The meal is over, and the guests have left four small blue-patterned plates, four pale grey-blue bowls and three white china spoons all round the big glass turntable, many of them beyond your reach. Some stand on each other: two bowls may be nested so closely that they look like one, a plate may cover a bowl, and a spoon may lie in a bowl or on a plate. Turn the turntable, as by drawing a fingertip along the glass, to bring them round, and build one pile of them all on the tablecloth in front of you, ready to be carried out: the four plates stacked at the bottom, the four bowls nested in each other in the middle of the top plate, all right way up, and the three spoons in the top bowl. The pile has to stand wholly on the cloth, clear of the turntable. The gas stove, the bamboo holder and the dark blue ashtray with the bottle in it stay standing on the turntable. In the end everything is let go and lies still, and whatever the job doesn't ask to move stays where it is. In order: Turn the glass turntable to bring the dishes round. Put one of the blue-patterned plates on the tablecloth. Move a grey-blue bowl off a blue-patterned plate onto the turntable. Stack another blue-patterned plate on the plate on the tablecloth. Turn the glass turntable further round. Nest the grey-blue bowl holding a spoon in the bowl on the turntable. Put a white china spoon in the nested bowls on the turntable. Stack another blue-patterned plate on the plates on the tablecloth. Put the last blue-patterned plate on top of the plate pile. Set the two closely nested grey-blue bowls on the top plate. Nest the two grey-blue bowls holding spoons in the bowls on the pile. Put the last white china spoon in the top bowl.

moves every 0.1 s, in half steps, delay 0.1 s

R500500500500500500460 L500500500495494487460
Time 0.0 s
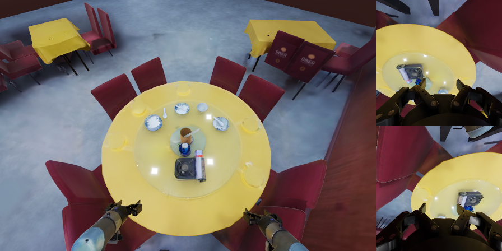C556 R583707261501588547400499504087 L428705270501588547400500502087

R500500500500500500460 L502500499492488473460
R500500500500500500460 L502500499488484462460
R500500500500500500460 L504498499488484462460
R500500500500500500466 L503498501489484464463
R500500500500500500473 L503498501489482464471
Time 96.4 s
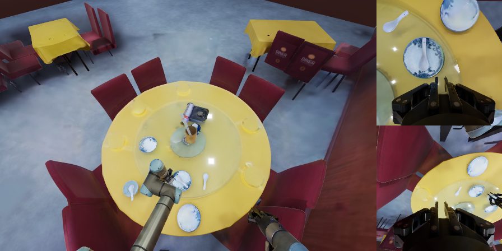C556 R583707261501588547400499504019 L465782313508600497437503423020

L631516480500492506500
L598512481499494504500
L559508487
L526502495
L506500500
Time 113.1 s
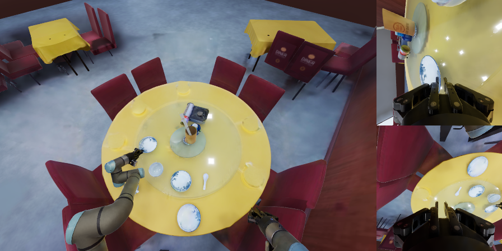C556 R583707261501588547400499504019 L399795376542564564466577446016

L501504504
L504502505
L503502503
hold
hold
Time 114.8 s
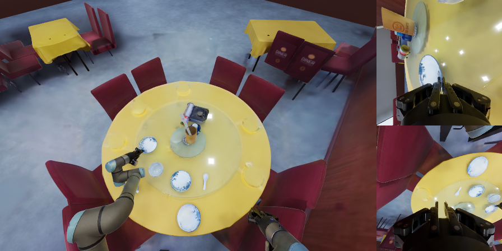C556 R583707261501588547400499504019 L400795377542564564466577446006

L500444500
L500418500
L509410488
L518422474
L527436463
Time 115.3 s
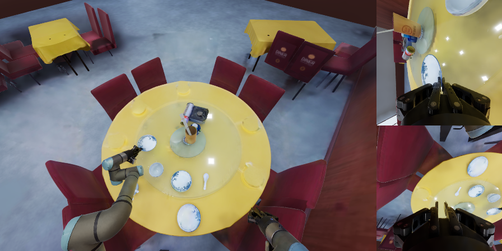C556 R583707261501588547400499504019 L401781375542565564466576445004

L527436464
L518458479
L507478491
L499496498
hold
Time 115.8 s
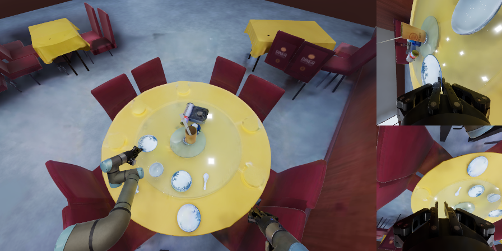C556 R583707261501588547400499504019 L405773370542565564466576445004

hold
L500496500
L500496500
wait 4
L511502494500504500495
L542508476499514503495
L590518448496528506495
L635528415495544508495
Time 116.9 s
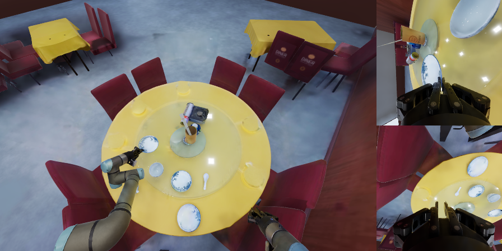C556 R583707261501588547400499504019 L411774366545566560461575448004

L667534381493556511495
L687538347493566509495
L695536316495572508495
L690536290495578504495
L676534270498580501495
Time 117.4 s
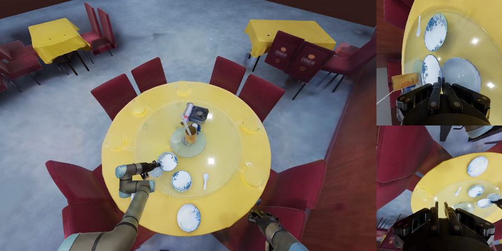C556 R583707261501588547400499504019 L452782331564571528434570472004

L655530260499578496495
L629526259499572492495
L603522269498566490495
L576518289498558490495
L554514321500548489495
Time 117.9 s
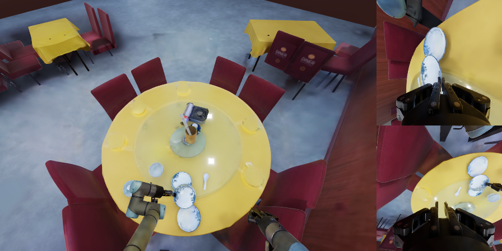C556 R583707261501588547400499504019 L478788283573568492432573506005

L534508366500536489495
L518506417500522494495
L508502463499510498495
L503502490
hold
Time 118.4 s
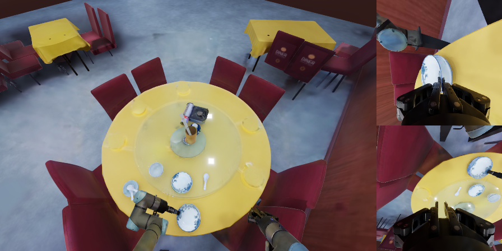C556 R583707261501588547400499504019 L485789260573564476439576520004

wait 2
L500508500
L500512500
L500514500
L499514498
L499512498
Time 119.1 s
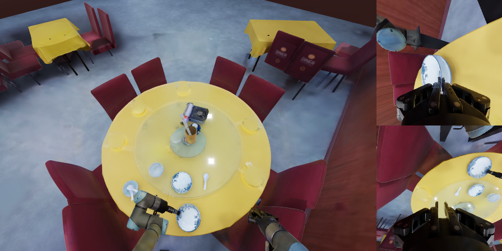C556 R583707261501588547400499504019 L485791260573564476439576520004

L499512498
L500510500
L499510498
L499510498
L499508498
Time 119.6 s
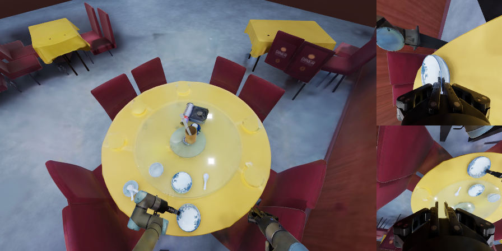C556 R583707261501588547400499504019 L485793260573564476439576520004

L500508500
L500506500
L500508500
L499508498
L499508498
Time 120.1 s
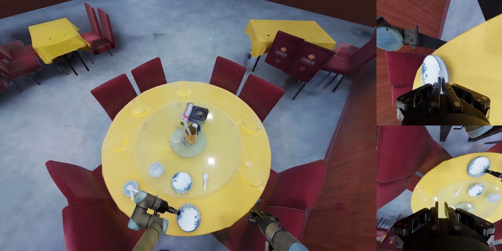C556 R583707261501588547400499504019 L485794260573564476439576520004

L499506498
L500506500
L500506500
L499508498
L499506498
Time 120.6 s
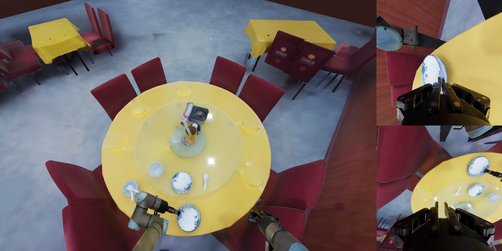C556 R583707261501588547400499504019 L485795260573564476439576520004

L499506498
hold
hold
hold
hold
L500500500500498500514
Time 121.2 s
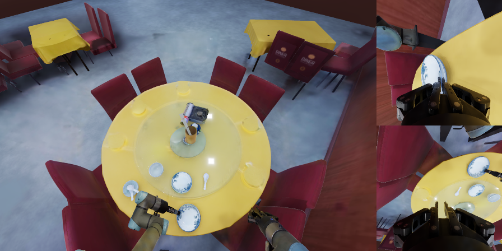C556 R583707261501588547400499504019 L485796260573564476439576520004

L500500500500498500513
L502500499503500514513
L501504497508500529500
L501504497513500540500
L499506498513500542500
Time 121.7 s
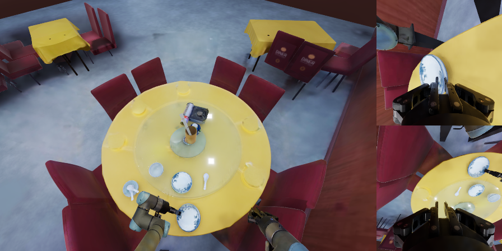C556 R583707261501588547400499504019 L485796260566572479431569522017

L500504500513500540500
L499504498513500540500
L499504498513500540500
L501502497513500540500
L502502499513500540500
